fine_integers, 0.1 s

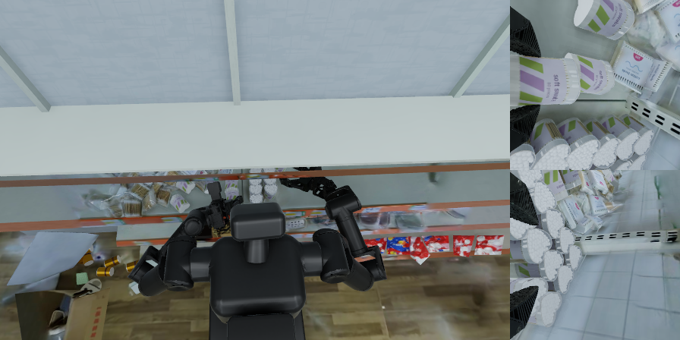R 482 -150 120, 64 71 -30, 73 -68 -5, 73. L 372 89 50, 63 -20 -75, 5 -95 29, 56. Camera -191 16 1289, 50 -3 -87, -5 -100 0
48210,-15048,12046,-20266,-8336,-14513,7336,37160,8916,5015,27073,2111,9479,5561

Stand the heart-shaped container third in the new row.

45435,-11669,12902,-20308,-8216,-14337,7427,37414,8362,7679,25960,1938,12192,4243
